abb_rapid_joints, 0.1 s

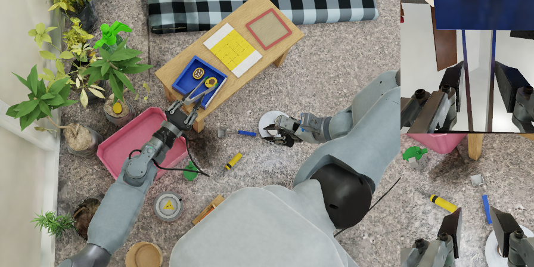R joints -107 -10 -11 112 55 30 12, 203 -353 190, 52 37 -77, 58 -82 -1, 32. L joints 28 -70 49 -74 140 22 -15, 417 -250 306, 24 -97 0, 97 24 -1, 32. Camera 96 18 1436, 19 -16 -97, -65 -76 0
T_ROB_R: MoveAbsJ [-106.8,-10.4,-11.0,111.5,55.2,29.8,12.5], vmax, fine, tool0;
T_ROB_R: g_MoveTo 31.7;
T_ROB_L: MoveAbsJ [28.3,-70.0,49.4,-74.5,140.0,21.8,-14.8], vmax, fine, tool0;
T_ROB_L: g_MoveTo 31.6;

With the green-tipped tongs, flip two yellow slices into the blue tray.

T_ROB_R: g_MoveTo 32.4;
T_ROB_L: MoveAbsJ [28.2,-69.9,49.4,-74.5,139.8,21.7,-14.9], vmax, fine, tool0;
T_ROB_L: g_MoveTo 29.9;
